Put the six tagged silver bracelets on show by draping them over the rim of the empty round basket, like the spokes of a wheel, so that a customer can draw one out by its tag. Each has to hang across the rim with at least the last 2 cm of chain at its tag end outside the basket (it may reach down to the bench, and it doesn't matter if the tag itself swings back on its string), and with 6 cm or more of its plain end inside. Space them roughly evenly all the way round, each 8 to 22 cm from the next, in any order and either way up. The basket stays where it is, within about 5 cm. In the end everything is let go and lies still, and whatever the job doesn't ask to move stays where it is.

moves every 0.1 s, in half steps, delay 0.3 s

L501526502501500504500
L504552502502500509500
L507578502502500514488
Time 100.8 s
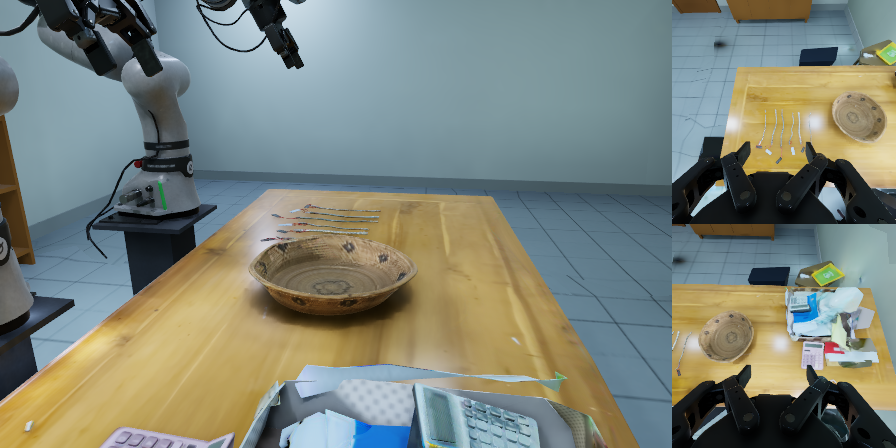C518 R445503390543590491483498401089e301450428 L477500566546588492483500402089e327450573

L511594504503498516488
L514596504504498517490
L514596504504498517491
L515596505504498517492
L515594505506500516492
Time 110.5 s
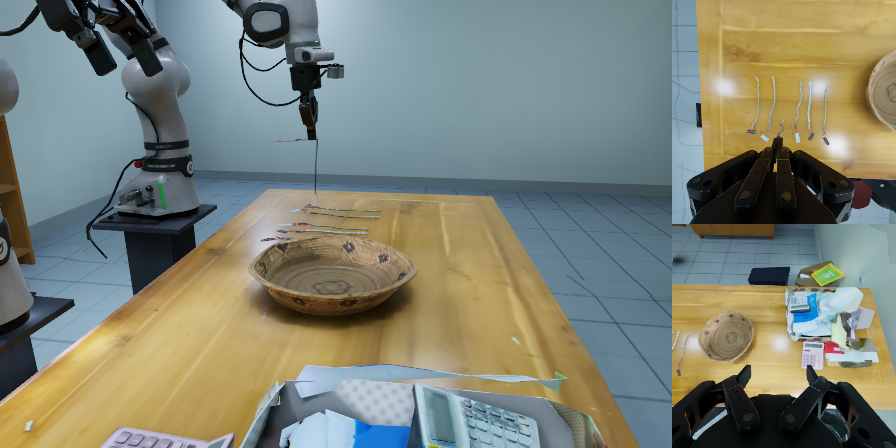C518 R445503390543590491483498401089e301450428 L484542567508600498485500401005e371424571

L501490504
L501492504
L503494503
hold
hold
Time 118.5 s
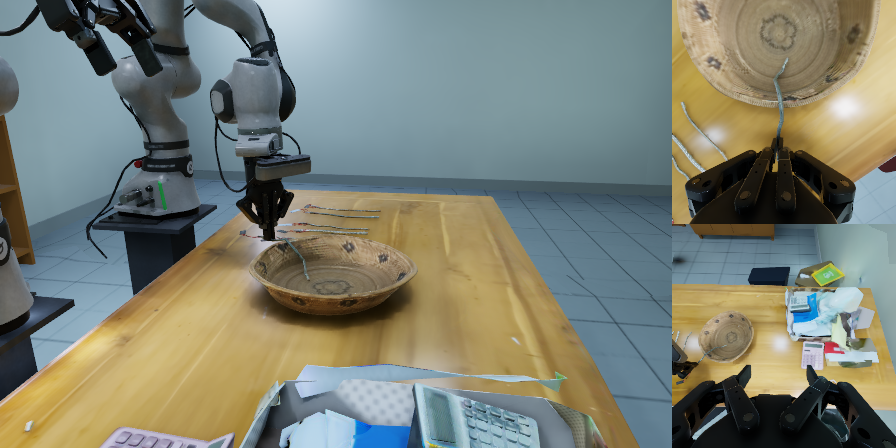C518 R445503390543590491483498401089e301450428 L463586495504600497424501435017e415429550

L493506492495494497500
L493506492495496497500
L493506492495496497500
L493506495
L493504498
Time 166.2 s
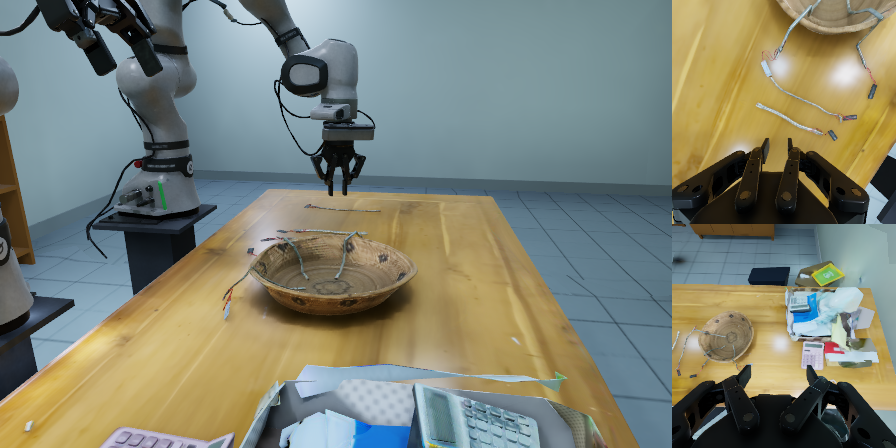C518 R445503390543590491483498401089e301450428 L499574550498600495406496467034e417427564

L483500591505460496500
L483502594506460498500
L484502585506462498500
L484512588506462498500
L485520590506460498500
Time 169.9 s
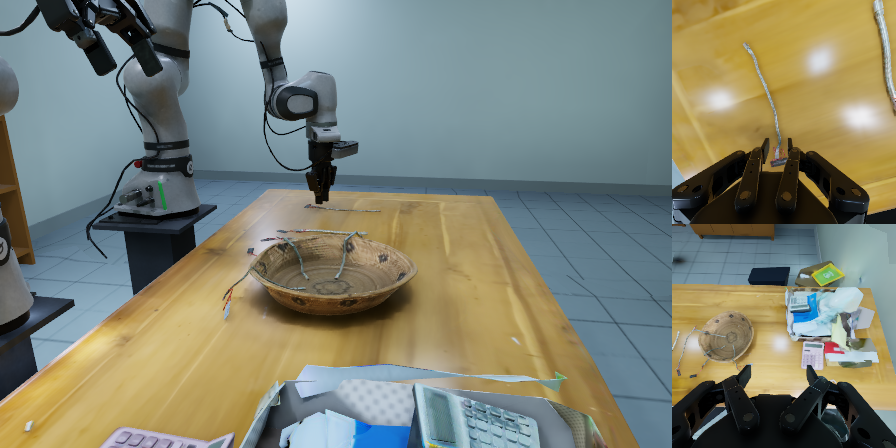C518 R445503390543590491483498401089e301450428 L489592594500600500451500413034e427432573

L499496498
L499496498
L497496500
L496498498
L496500498
L494500500
L496500498
hold
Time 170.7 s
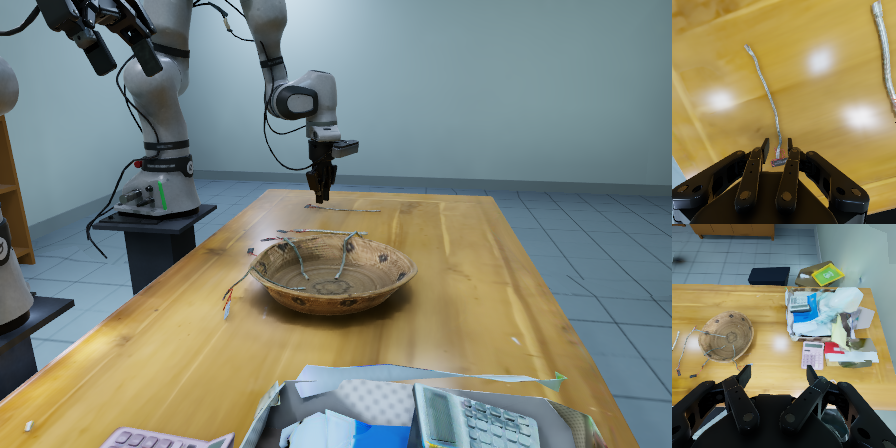C518 R445503390543590491483498401089e301450428 L489592594500600500451500413034e427432573

hold
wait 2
L500506503500502500495
L498510504500504500495
L497516505500508500500
L498520507500510500500
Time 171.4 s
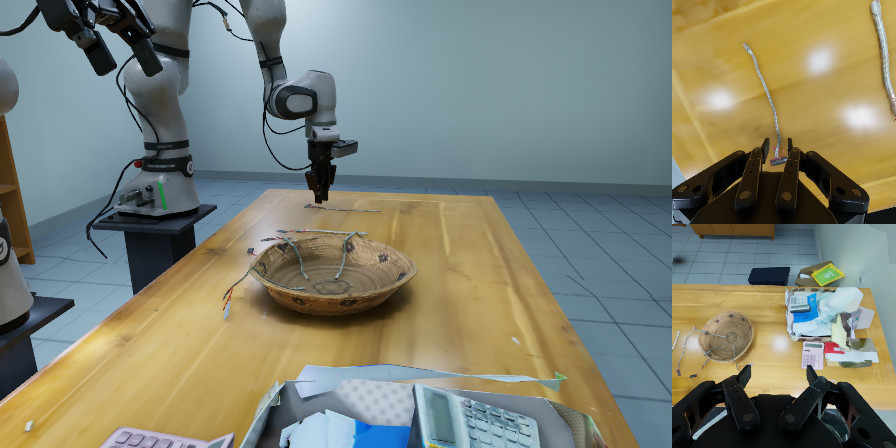C518 R445503390543590491483498401089e301450428 L489591594500600500451500413032e427431573

L501522507500510500500
L502524509500508500500
L504526507502508499500
L505528506502506499500
L505528506500506500500
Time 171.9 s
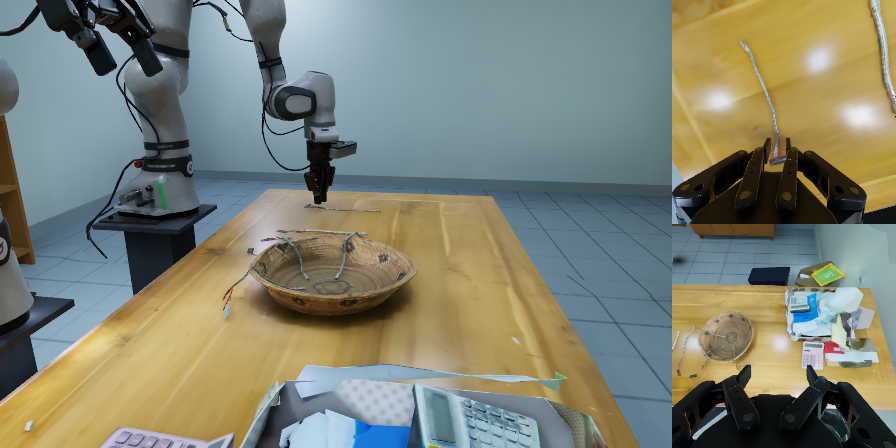C518 R445503390543590491483498401089e301450428 L488592594499600500450500414029e427432574

L505526506
L505526506
L508524506
L510526505
L511526506
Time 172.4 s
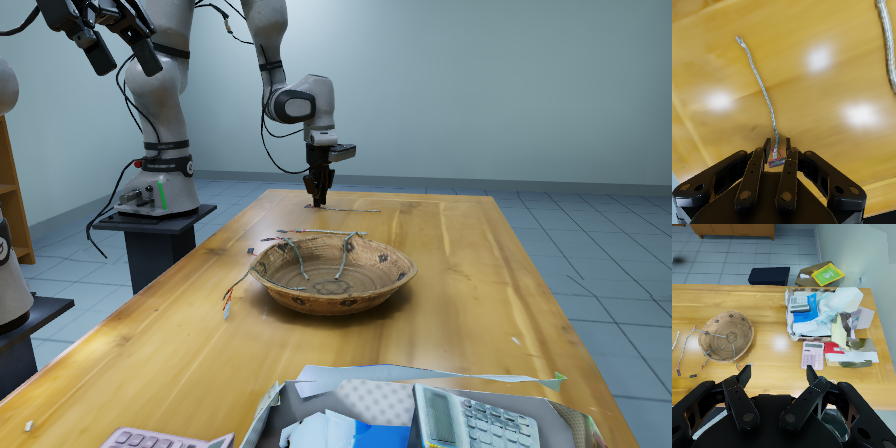C518 R445503390543590491483498401089e301450428 L487595594499600500449500414029e429433574

L511526506
L511526506
L512526505
L512526505
L515528505
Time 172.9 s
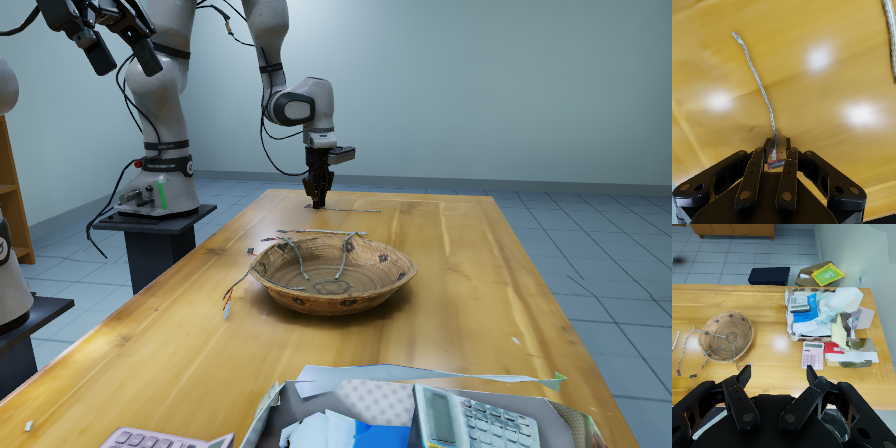C518 R445503390543590491483498401089e301450428 L487596594499600500449500414029e430433575

L515528505
L500500500500500500500
hold
hold
hold
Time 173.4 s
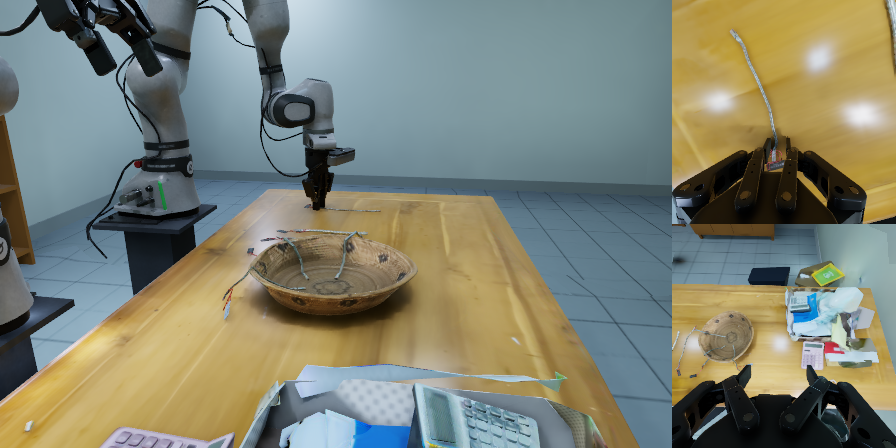C518 R445503390543590491483498401089e301450428 L487597594499600500449500414029e431434575

L500500500500500500472
L500500497500500500472
L499500498500500500475
L500502500500502500485
L498502501500502500494
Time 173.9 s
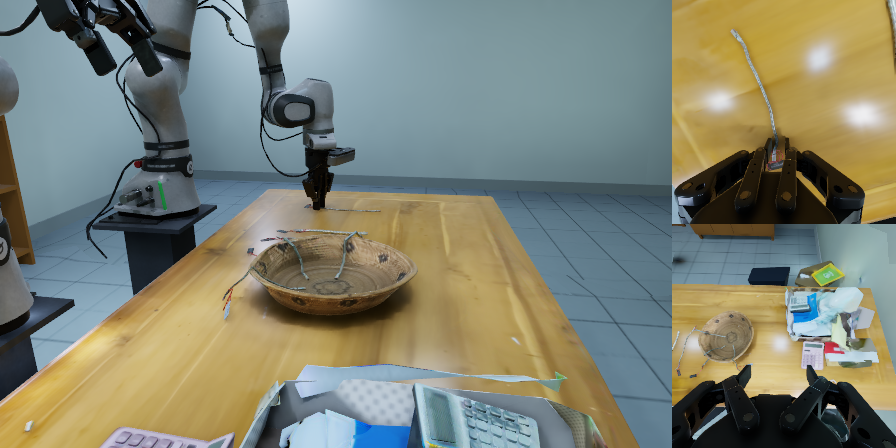C518 R445503390543590491483498401089e301450428 L487597594500600501449500414016e431434574

hold
hold
hold
hold
hold
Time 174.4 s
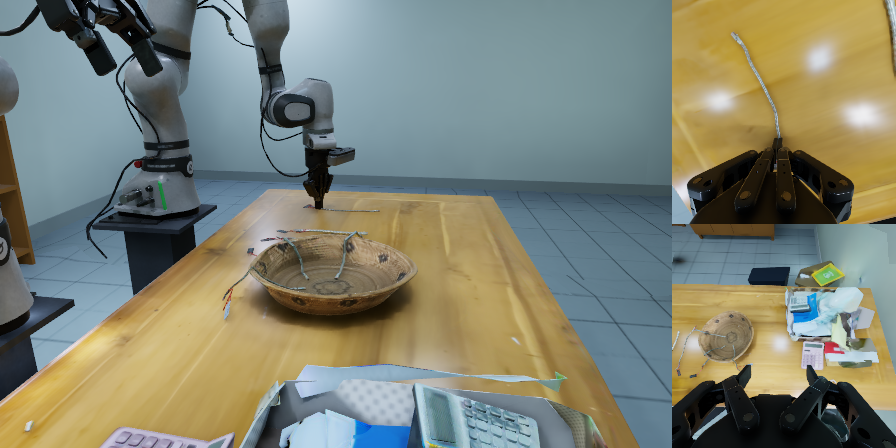C518 R445503390543590491483498401089e301450428 L487597594500600501449500414004e431434574

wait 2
L501474502499500498496
L501446502
L500398500496500495496
L498358494495500494496
L495330491493500492496
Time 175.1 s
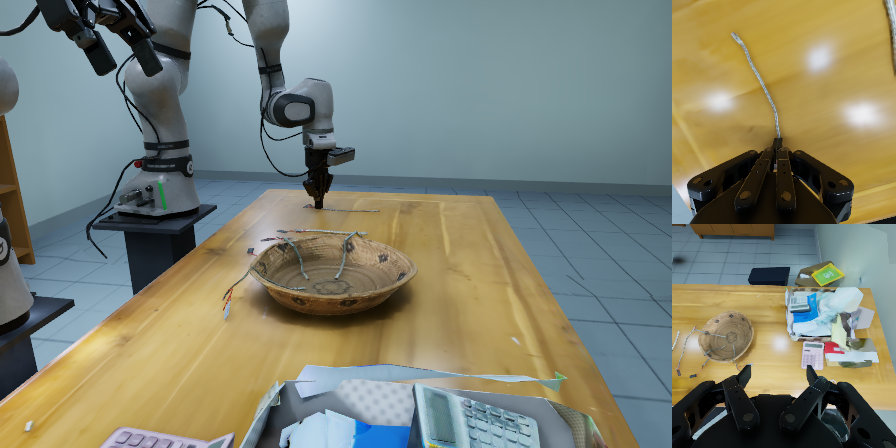C518 R445503390543590491483498401089e301450428 L487596594500600501449501414004e427432574

L488316489493498492496
L482314489495496497496
L481318490
L482322497
L485324505503494500496
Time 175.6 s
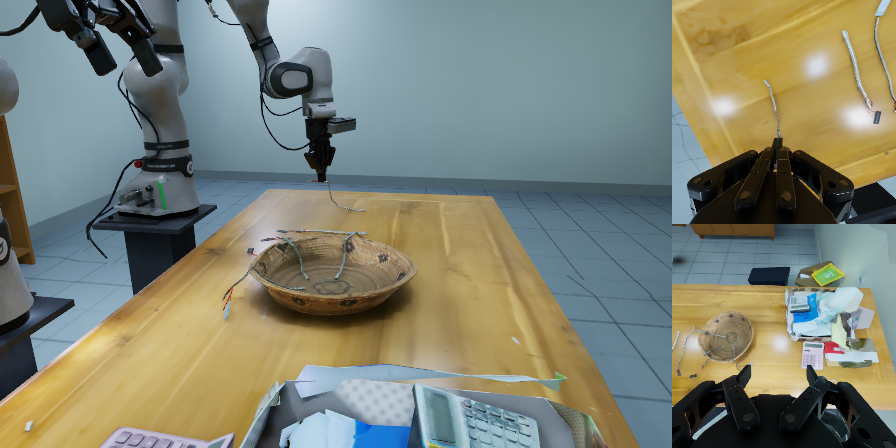C518 R445503390543590491483498401089e301450428 L489570594505600497447500415004e405425574

L488372510506494500496e399504481
L491420513507494502496e443504483
L492464515507494505496
L493488514507494508496
L496496514507494508496
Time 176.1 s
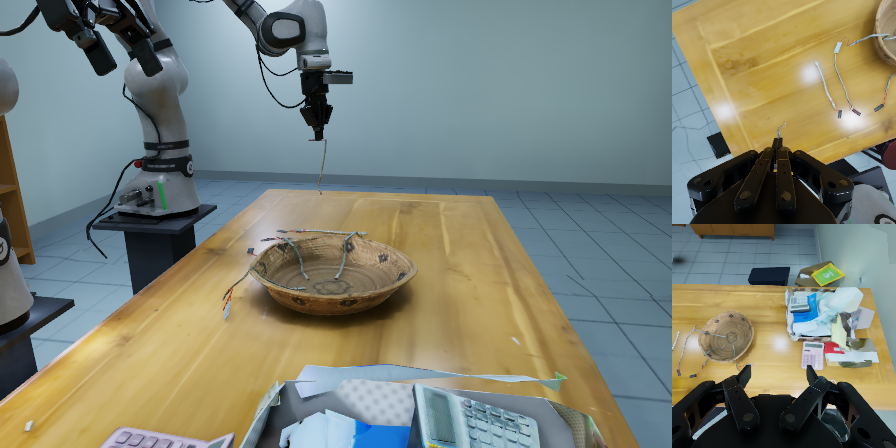C518 R445503390543590491483498401089e301450428 L488543592508600494446499416004e380422574

L498496513507494508496
L500496513507494505496
L503496513505496503496
L505496509
L504498505
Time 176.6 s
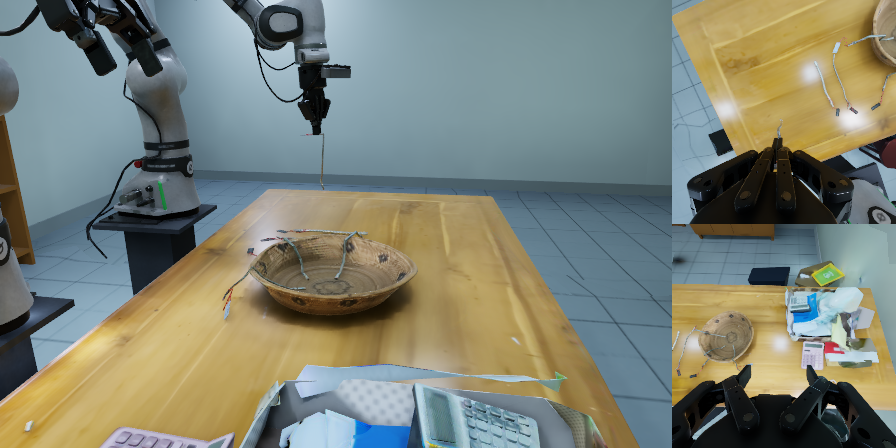C518 R445503390543590491483498401089e301450428 L486542593506600496448499415004e378423572

hold
hold
hold
hold
hold
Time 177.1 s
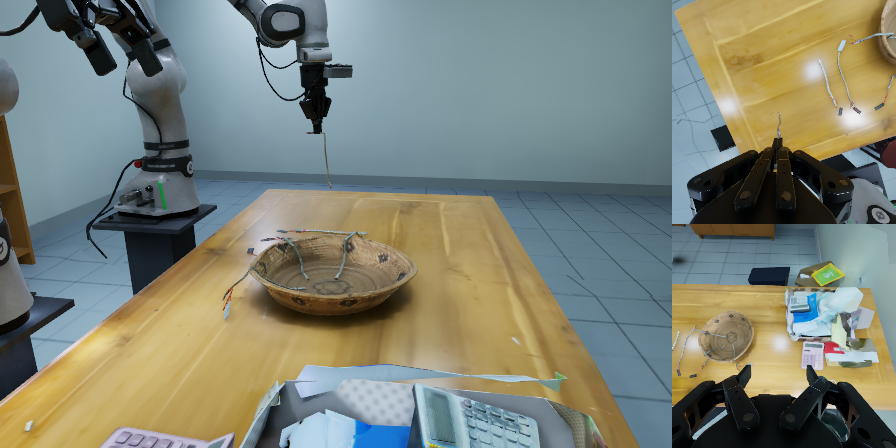C518 R445503390543590491483498401089e301450428 L487542594505600497449500414004e379422572

hold
L502496475500510500496
L505494451500520500496
L507490423500532500496
L510486404500540500496
